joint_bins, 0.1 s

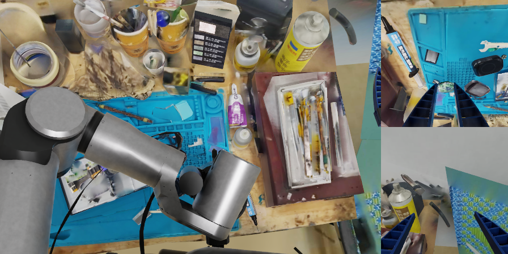R joints 10 -17 -26 -122 112 -46 47, 439 -325 247, 94 25 -24, 26 -97 3, 102. L joints -73 23 -89 -111 -129 -85 -30, 243 -8 55, 17 4 -98, -19 98 0, 28. Camera 159 28 1027, 19 2 -98, 9 -100 0

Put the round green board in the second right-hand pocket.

128 128 128 128 128 128 128 255 130 124 125 136 124 133 130 53
